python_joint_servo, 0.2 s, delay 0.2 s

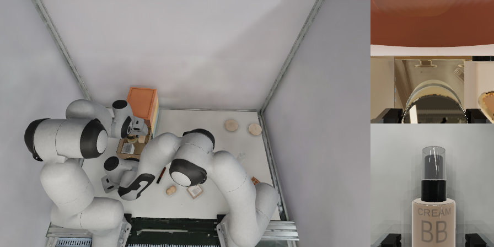R joints 53 44 17 -108 -24 149 -80, 212 275 26, 0 0 -100, -51 86 0, 59. L joints -2 11 -3 -144 1 155 44, 465 258 126, 0 0 -100, -9 -100 1, 59. Camera -165 -30 1181, 56 -2 -83, 0 -100 2
right.servo_j([0.919, 0.769, 0.296, -1.890, -0.415, 2.597, -1.398])
right.gripper.move(0.059)
left.servo_j([-0.042, 0.195, -0.051, -2.508, 0.016, 2.698, 0.763])
left.gripper.move(0.059)

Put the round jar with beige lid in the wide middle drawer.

right.gripper.move(0.046)
left.servo_j([-0.045, 0.172, -0.051, -2.509, 0.013, 2.675, 0.763])
left.gripper.move(0.069)
